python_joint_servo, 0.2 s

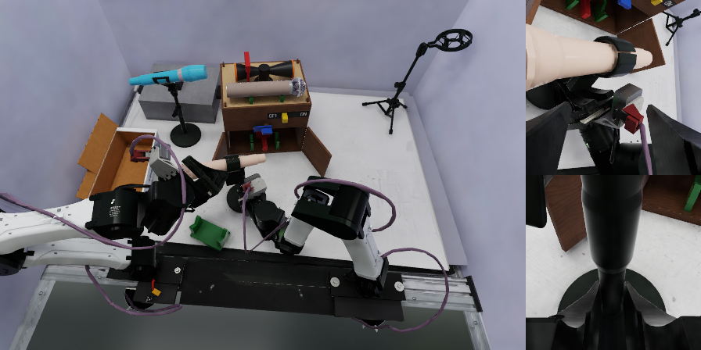R joints 68 120 34 79 35 4, 251 63 55, 84 54 -10, 54 -84 1, 17. L joints -76 38 41 -34 -55 -77, 171 119 248, 91 -27 -31, 4 -68 73, 64. Camera -188 -13 849, 53 2 -85, 7 -100 2
right.servo_j([1.185, 2.093, 0.591, 1.373, 0.619, 0.065])
right.gripper.move(0.017)
left.servo_j([-1.321, 0.671, 0.719, -0.593, -0.964, -1.338])
left.gripper.move(0.064)

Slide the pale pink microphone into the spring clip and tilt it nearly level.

right.servo_j([1.185, 2.073, 0.589, 1.345, 0.637, 0.078])
right.gripper.move(0.000)
left.servo_j([-1.258, 0.738, 0.833, -0.689, -0.832, -1.121])
left.gripper.move(0.065)
